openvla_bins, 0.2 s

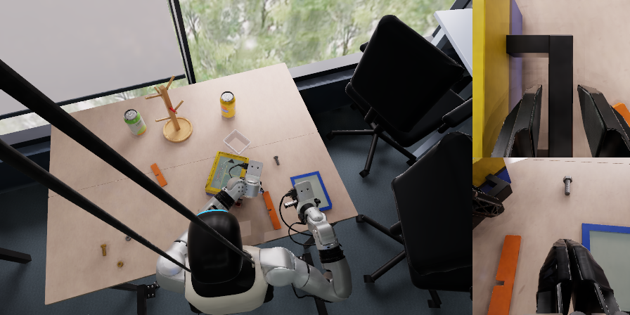R 196 117 993, -26 -46 85, 95 -29 14, 0. L 66 94 1086, 14 -5 99, 97 22 -12, 29. Camera 1041, -2 -46 -89

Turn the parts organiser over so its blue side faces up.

128 128 128 128 128 128 0 128 128 128 128 128 128 78
